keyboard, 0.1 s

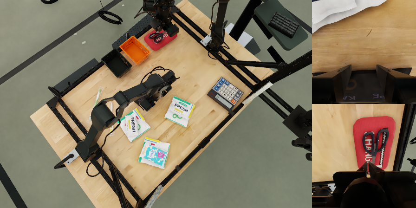R 55 805 653, 7 100 4, -58 1 82, 2. L 0 871 246, -1 100 -2, -72 -2 -70, 44. Camera 888, 0 97 25, 100 0 0

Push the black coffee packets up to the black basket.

R> d18 s24 e1 x2 L> a14 w15 e2
